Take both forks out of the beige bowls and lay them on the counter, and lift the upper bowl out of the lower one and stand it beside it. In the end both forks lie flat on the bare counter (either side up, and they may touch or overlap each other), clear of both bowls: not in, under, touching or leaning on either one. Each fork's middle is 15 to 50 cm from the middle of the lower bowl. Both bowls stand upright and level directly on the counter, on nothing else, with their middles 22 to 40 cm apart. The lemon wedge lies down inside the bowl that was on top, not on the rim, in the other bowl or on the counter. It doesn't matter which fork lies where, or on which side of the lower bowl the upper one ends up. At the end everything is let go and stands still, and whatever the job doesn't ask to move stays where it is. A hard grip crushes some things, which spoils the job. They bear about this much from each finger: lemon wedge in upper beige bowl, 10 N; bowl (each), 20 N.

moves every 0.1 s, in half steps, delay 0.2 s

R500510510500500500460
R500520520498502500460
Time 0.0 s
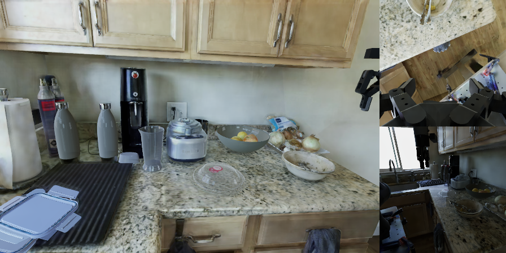C517 R632520372501600499596499470085

R499548551494504503460
R498576578491506504490
R496606609485508507460
R496630633481512508464
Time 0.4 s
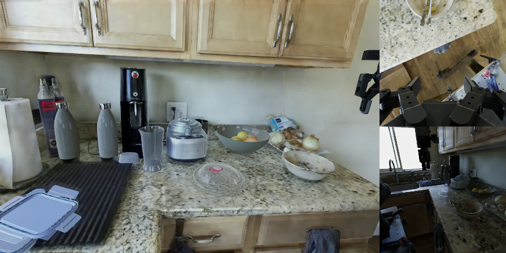C517 R632523376500600498595499470053

R495648647478514510472
R495656658474518511472
R494660664472518513487
R494662666472520513500
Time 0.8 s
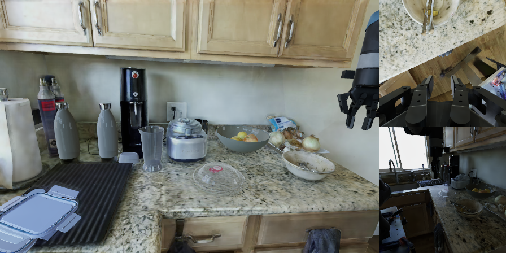C517 R631538392497600491594500465018

R494664666472520513500
R495664668474518513500
R495656658476516511500
R495646647479514510500
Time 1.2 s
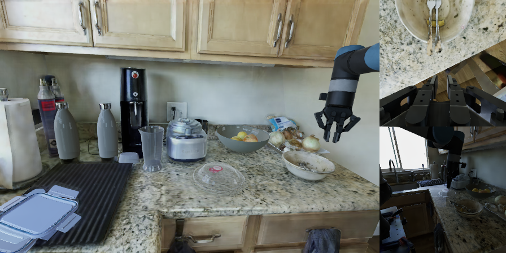C517 R631557412490597480591500458017

R497618616485510507500
R498594590489508504500
R499562557493506503500
R500538535
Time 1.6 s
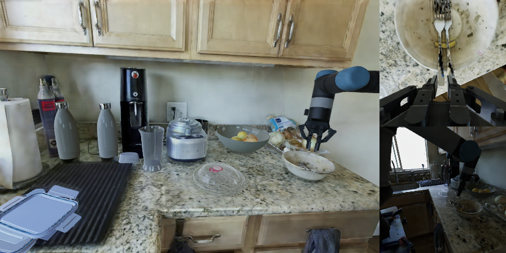C517 R630573429485595473589500453017

R501522518
R501512508
R500508502
R500506500
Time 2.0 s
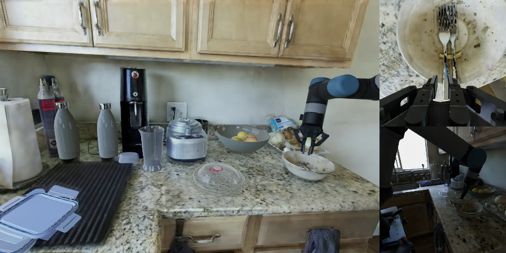C517 R630577433484595472588500452017

R500504500
hold
hold
hold
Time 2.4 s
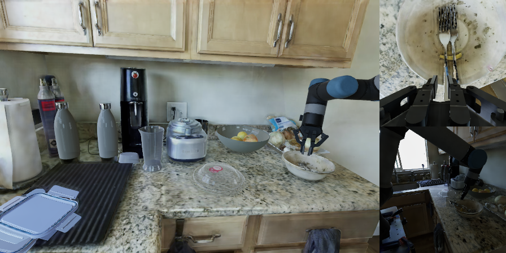C517 R630577433484594471588500452017

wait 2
R501514496500498500500
R502528491500496500500
R503556481500494500500
R501582473500492500500
R499584474500492498500
R497578474500494498500
